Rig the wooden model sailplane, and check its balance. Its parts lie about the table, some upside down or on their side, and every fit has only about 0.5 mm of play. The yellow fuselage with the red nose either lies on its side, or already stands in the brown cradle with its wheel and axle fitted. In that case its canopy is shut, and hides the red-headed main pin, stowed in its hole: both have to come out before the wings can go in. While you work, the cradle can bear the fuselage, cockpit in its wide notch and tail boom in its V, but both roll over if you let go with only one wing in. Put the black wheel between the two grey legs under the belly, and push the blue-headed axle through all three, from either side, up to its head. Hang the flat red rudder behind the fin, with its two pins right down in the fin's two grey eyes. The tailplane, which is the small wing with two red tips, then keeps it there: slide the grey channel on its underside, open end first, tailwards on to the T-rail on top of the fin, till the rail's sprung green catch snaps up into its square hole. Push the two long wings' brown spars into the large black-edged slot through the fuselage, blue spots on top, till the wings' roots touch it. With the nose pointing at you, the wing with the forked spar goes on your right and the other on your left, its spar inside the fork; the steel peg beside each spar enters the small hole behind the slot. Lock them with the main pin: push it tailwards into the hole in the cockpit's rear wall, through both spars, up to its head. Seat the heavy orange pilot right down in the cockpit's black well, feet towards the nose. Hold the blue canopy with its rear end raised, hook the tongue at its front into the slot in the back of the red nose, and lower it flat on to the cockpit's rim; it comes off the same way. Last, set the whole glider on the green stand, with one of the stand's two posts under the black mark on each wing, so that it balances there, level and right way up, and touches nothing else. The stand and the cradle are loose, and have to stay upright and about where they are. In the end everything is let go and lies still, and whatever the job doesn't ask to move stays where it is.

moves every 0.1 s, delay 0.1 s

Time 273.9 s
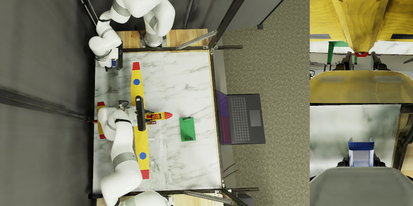C580 R436802367499600503498497600044 L501782281571570506491500600037

R517451488501498503490
R517450487501497503490
R517450487502497503490
R514455488501497503490
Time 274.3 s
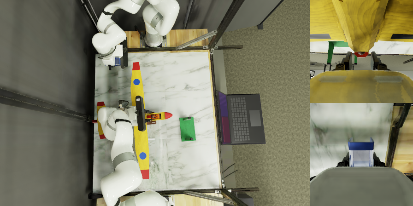C580 R445783363497600507495493600044 L501782281571570506491500600037

R512460488500497503490
R509472492
R505481494
R502491498
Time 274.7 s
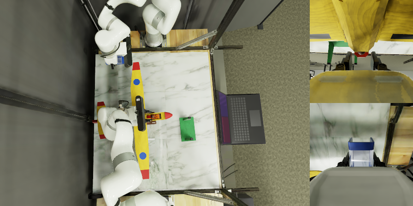C580 R449771360494600507493492599044 L501782281571570506491500600037

R500496499
hold
hold
L500496495
L500492490
